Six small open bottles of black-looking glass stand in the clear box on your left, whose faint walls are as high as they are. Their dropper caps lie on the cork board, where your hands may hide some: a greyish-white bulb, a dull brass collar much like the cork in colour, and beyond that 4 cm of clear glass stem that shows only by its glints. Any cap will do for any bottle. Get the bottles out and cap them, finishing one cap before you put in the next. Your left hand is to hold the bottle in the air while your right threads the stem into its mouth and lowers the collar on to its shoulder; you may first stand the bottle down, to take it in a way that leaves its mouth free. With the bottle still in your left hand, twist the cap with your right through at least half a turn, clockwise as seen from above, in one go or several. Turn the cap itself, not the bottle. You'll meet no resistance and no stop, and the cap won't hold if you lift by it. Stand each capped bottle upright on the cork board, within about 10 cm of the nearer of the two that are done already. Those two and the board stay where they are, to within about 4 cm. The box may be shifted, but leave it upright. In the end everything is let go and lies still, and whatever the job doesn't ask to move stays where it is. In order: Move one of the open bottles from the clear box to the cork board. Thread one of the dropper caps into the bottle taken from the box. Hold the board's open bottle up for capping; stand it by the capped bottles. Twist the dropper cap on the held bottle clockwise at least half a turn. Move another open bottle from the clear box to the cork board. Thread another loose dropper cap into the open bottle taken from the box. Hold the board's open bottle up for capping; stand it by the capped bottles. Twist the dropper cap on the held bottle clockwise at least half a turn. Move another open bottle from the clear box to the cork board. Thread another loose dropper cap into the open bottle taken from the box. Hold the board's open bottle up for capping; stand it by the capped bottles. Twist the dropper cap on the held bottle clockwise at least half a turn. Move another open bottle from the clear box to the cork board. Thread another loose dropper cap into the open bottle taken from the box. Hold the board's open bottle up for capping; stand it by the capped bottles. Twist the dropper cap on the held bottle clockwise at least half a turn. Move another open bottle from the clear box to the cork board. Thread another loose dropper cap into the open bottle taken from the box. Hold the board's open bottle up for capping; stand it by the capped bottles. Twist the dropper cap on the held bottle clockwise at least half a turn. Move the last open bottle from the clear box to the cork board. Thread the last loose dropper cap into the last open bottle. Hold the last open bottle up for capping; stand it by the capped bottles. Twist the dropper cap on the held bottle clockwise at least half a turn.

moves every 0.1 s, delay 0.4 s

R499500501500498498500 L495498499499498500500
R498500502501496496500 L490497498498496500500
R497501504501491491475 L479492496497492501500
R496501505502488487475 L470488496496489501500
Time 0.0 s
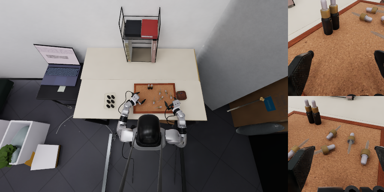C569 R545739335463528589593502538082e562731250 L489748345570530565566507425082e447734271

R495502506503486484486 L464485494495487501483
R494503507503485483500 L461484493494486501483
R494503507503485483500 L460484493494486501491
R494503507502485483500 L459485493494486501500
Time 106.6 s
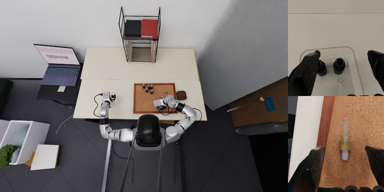C569 R525748319464593494481499598057e570694291 L421738345503553585600499497064e425716264

L498501499
hold
hold
hold
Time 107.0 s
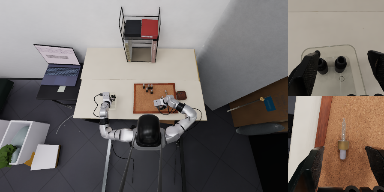C569 R525747319464593495481498598057e570693291 L420739344502554584600499498064e425716264

hold
R500503499 L500502501
R501506499500500499500 L500504502
R501513499500501499476 L500510505500500500468
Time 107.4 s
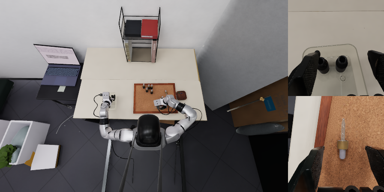C569 R525747320464593495481498598057e570694291 L420739344501554584600500498064e425716264

R501518499499501499476 L503515508500501499468
R501521499499501499487 L503518508500501499480
R502522500 L503520506
R501520499 L503518504
R501518499 L503516503
R500512499 L503511503
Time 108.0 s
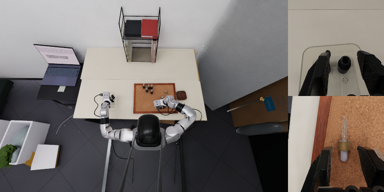C569 R525751319465593495482499598034e570695292 L419742346500554584600500500035e426717264

R500509499 L504507503
R500506499 L504503502500501500467
R500505498 L504502501500501500467
R500505497499500500467 L504501501500501500481
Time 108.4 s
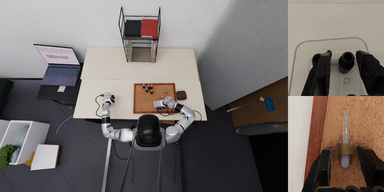C569 R525757319465594495482499598034e570698292 L419748347500554584600500500033e427719265

R500505497499500500467 L504500501500501500486
R501503494498500500481 L504491501500501499486
R501502494498500500482 L504482500500501499486
R501495495498500500482 L503468501
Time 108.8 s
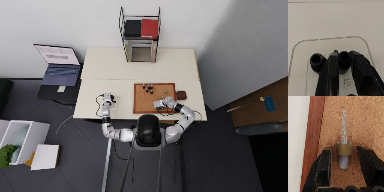C569 R525758320465593496482497598026e569699292 L419749347500554584600500499015e428719265

R501487495 L504458502
R499485497499499500490 L504465502
R496481499503495501490 L511472500500503498490
R496480499506493502490 L515475500500505498490
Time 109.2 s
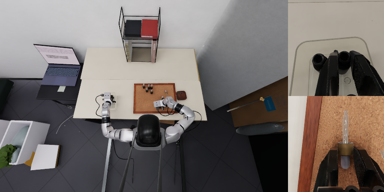C569 R526758321465593497482496598019e570698292 L419746346500555583600502499015e427718266

R496481500511489503490 L527482500500509499490
R495484501514485503490 L535490501501511499490
R494486502516483503490 L543496501501513499490
R494488502516483503490 L547498501500515499490
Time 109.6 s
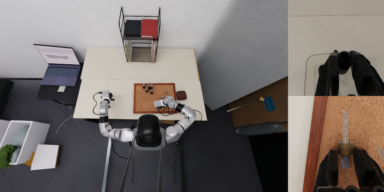C569 R526753320466594497480496598019e571696291 L420735347501555584600501498015e425714267

R495488502516483504490 L547499501500516499490
R494488502516483504490 L547499500500516499490
R495488502516483503490 L548500499500515498490
R494487501516483503490 L548500499499515498490
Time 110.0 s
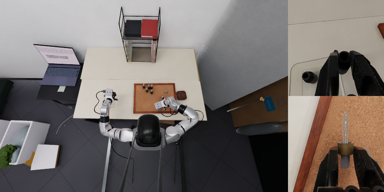C569 R526748320463593505465481592019e573693288 L430731347511554583599502486015e425713268

R494487501515483503490 L546504496499515499490
R494488500515483504490 L545507493499516499490
R494488501515483504490 L544511489500516499490
R495488501516483503490 L544511487500516499490
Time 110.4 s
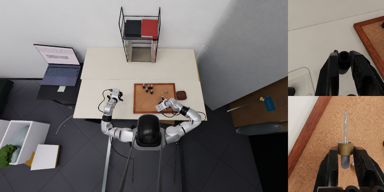C569 R525744322458590515450463578019e576691284 L445730347525554580595502469015e426714271

R495488501516483503490 L543512486501515499490
R497488501515484503490 L541513485501515499490
R496488501515484503490 L541513485501515499490
R497488502515484503490 L541512485501516500490
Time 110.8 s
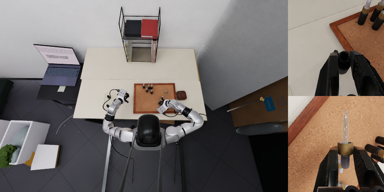C569 R524740323452585522438449559019e578689281 L460733344539555574588500453015e427716273

R497488501515484503490 L537514486500514500490
R497488501515484503490 L533515488500512499490
R497488501515485503490e502503496 L524514492501509499490
R498489502515485503490e502504497 L516514495501506499490
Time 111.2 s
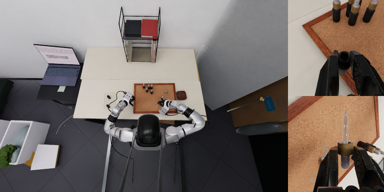C569 R523736323444578528430438535019e579687278 L473738338551554567579500439015e429719272

R498487503515485503490 L508512497
R497485503516484503490 L505510499
R497487502515484503490 L504505500500501499526
R497488502515484503490 L504503500500501499526
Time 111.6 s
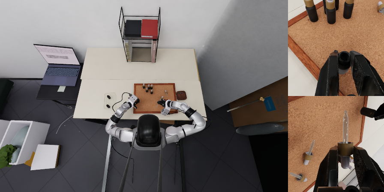C569 R522733324436571529427432509019e579687277 L482743334559554560571501430015e431721272

R497489503515485503490 L504503499501503498520
R496490504515485503490 L504505498502506497500
R495490504515485503490 L503509498503511494500
R495490505515484503490 L503513498505514493500
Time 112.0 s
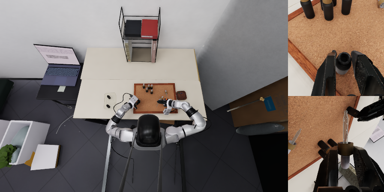C569 R521728325429564529431430482019e580688277 L482746334559554559570501429028e431722271

R495490505515484503490 L502515498506517491500
R496490506516485503490 L502516498507518491500
R496490506516485503490 L502514497506516492500
R496489506516485503490 L502511497505513494500
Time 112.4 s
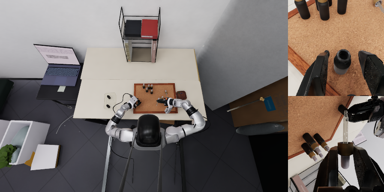C569 R519725327421556526439434457019e579689278 L482749334566550555564500424040e431722270

R496489506516485503490 L503505498503508496500
R496489506516485503490 L503502499502504498500
R495489506516485503490 L504500499501502498460
R496489506516485503490 L505499499501502498460
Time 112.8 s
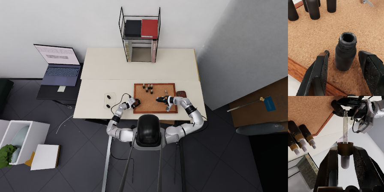C569 R517722329415549519452442435019e578691281 L482754333580540545549499413040e432724270

R496490505516485503490 L505499499500502499474
R496490505516485503490 L504499499500501499479
R496490505516485503490 L504496499500501499479
R496490505516485502490 L504492499500502499478
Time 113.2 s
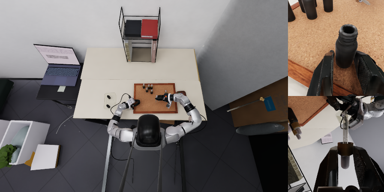C569 R515718331411543511468454417019e576692284 L482755333582537543546501411024e434725270

R497491505516485502490e489495513 L508483499500506500490
R497491505516485503490e488493514 L511474500500510499490
R496492505515485503490 L519468499500516498490
R496494504514485503490 L523468497499520499490
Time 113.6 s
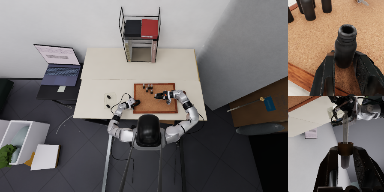C569 R513715333408539502486470406019e573694288 L482755333583537542544501410022e434724271

R492494503512488502490 L527473497499521499490
R490494502510492502490 L526481497497519499490
R490496500506495501490 L520489497497514499490
R489497498503497501490 L516494498498511500490
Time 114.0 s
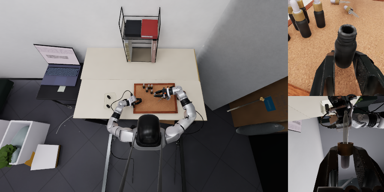C569 R511711335407536491505488401019e569693293 L487746333588537530531503405022e434722276

R488498498 L515496499499509500490
R488498498e496489503 L515495501500508500490
R488497497e496487503 L512496501500507500490
R490497496 L509496501500506500490
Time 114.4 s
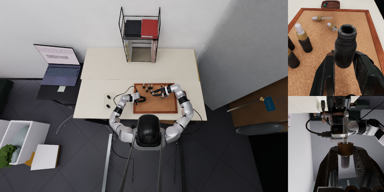C569 R507710335408536486514498401019e565692296 L496739332593536509509501400022e437719286

R493500497 L507497501500504500490
R493497498 L507497501501504500490
R493496498 L508496501501504500490
R491495497e496490502 L508495501501505500490
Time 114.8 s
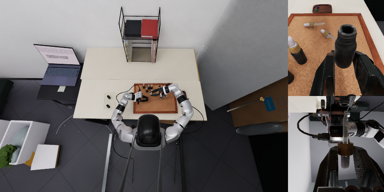C569 R504710335408537486515500401019e564690297 L501737332593536500500500400022e441718290

R492495498e496488502 L506496501500504500490
R495497498 L504497501
L502497501
R499497499 L502497501
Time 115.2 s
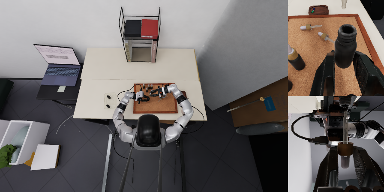C569 R502711335408537486515499401019e564689298 L503737332593536495495500400022e443717292

R499496500 L502497501
R499496500 L501497501
R499496500 L501497501
R499497500 L501498501
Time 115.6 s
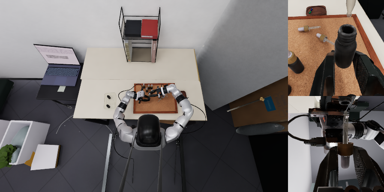C569 R501711334408537486515499401019e563687298 L504736332593537493492500400022e444717293

L501498501
hold
hold
hold
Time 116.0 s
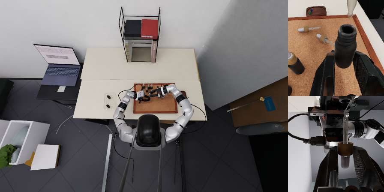C569 R501710334408536486515499401019e563687298 L504736332593537492492500400022e444716293

hold
R500502500501499499490
R500503500502499499490
R500506501503500498490
R501509501503501497490
R500509501502500498490
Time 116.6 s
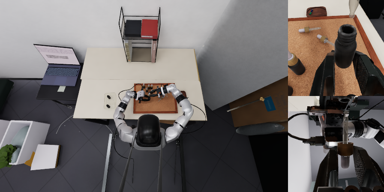C569 R500710334408536485516499401019e563687298 L504736332593537492492500400022e445716294

R501509500e497496501
R501510500e497496502
R502509501
R502510502
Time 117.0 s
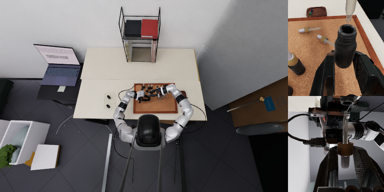C569 R500711334408537486516502401019e563687298 L504736332593537492492500400022e445716294

R501510502
R501509502
R502509502
R502510501
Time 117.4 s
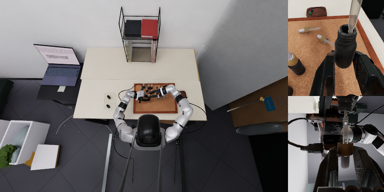C569 R500714334409538485518502402019e562686299 L504736332593537492492500400022e445716294

R502510501e497499502
R501510501e497498502
R501510502
R502510502
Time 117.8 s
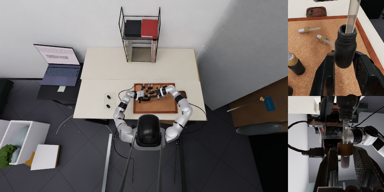C569 R500716334408537485517502401019e561687299 L504736332593537492492500400022e445716294

R502509502
R501510501
R501509501
R501510501
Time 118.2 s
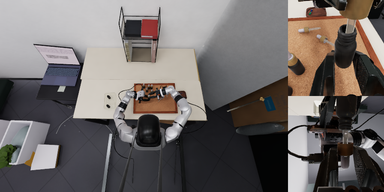C569 R500719334409538485517502402019e560688300 L504736332593537492492500400022e445716294

R501510501
R501510500
R501510500
R501512500
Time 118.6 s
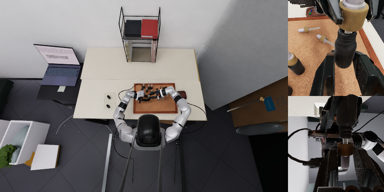C569 R500721334409538485517502401019e560689300 L504736332593537492492500400022e445716294

R501511500
R501509500e497499502
R501509500e497498502
R501506501
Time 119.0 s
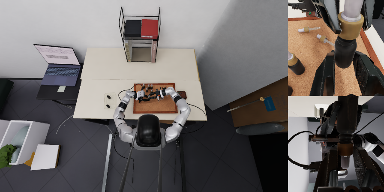C569 R500724334408537485517502401019e559691301 L504736332593537492492500400022e445716294

R501505500
R501504500
R501504500
R501504500
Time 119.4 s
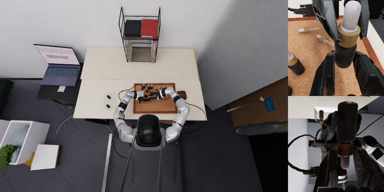C569 R500726334409538485517503401019e558691301 L504736332593537492492500400022e445716294

R501504500
R501503500
R501503500
R501503500499504498490
R501503500500507499490
R500502499500513499490
R500502499500517500490
R499502498499521500490
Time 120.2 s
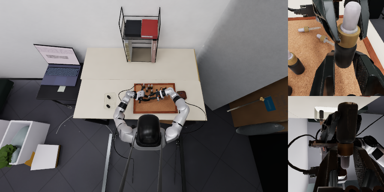C569 R500726335408538486516503401019e559691301 L504736332593537493492500400022e445716294

R500503499500522500490
R500503499500523500490
R500503499500523500490
R500503499500524500490
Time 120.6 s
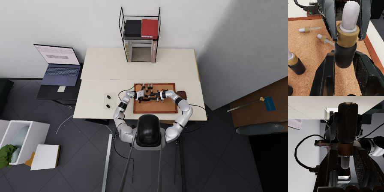C569 R501726335407537502499503400019e563688298 L504736333593537493492500400022e445716294

R500503499500524499490
R501503499500524499490
R501503498500523499490
R502503498500523500490
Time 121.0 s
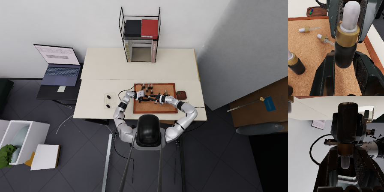C569 R501726336411536529471504404019e568684294 L504736332593537493492500400022e445716294

R502503498500523500490
R502502498500524500490e490504510
R502502498499524500490e486506513
R503502498499524500490
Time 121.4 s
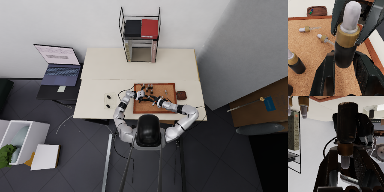C569 R501726336424536554444504417019e569684292 L504736333593537493492500400022e445716294

R503502499499524501490
R503501499499521500490
R503501499499517500490
R503501498499510500490
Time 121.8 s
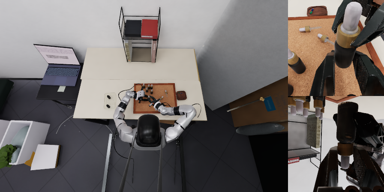C569 R502726336442535574423506437019e565685296 L504736333593537493492500400022e445716294

R502501498500505501490
R501501498500501501523
R501501498499499500523
R500500499499493499517 L499501502
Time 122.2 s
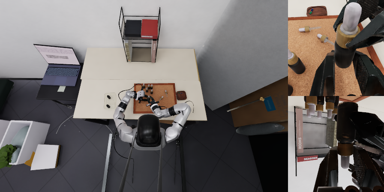C569 R503726336462534586410506457019e559689301 L504736332593537493492500400022e445716294

R499499499498488499500 L497504503500497501490
R498499498497482498500 L497504502
R496499497497477498500 L497504501
R496499497497476497500 L498503500
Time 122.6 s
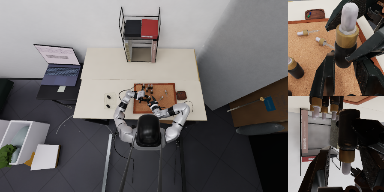C569 R504726337464535587409507459039e559690300 L505735332593535491490501401022e445716294

R495501497496475497500 L498503500
R496501498496476497500 L499502500
R497501498496476497500
R498500499497476497500
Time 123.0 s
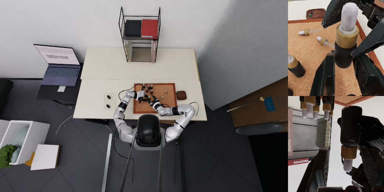C569 R503726337448538576420508441040e565684296 L505735332593536492491501400022e445716293

R498499499498476497500
R498498500498477496500
R498497500498477496500
R499497500498477497500
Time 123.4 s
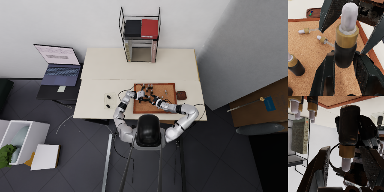C569 R502726336429544555441507419040e568680293 L504736332593536493492501400022e444716293

R499496501498477497500
R499494500499477497500
R499494500500477497500
R500494500500480498500
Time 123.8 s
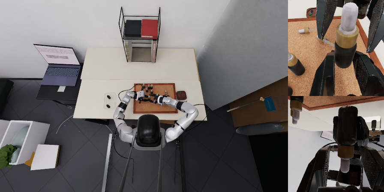C569 R501727335419550531467504406040e566678294 L504736332593536493492501400022e444717293

R501494500500483499500
R502495501501490500493
R501495502502494500493
R500495501502498501495
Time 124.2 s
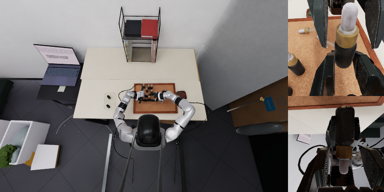C569 R500727334416554505495500400040e562679298 L504736332593536493492501400022e444717293

R500496501
R500495501
R499496501
R499497501
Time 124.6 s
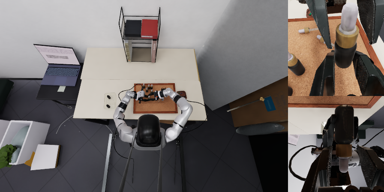C569 R500727334417555494507499400034e559681300 L504736332593536493492501400022e444717293

R499498501
hold
hold
hold
